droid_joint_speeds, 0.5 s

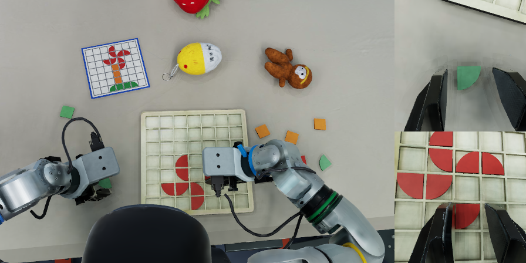R joints -26 -59 31 -23 11 29 60, 220 -111 19, 12 60 -79, 99 -4 12, 32. L joints -40 81 -50 -37 -49 48 -19, 221 95 23, 16 -45 -88, -97 -26 -4, 44. Camera 1 1 850, 34 -11 -93, -11 -99 7

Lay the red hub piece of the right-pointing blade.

[0.20, -0.21, -0.34, -0.09, 0.21, 0.03, 0.01, 0.59, 0.00, 0.00, 0.00, 0.00, 0.00, 0.00, 0.00, 0.47]
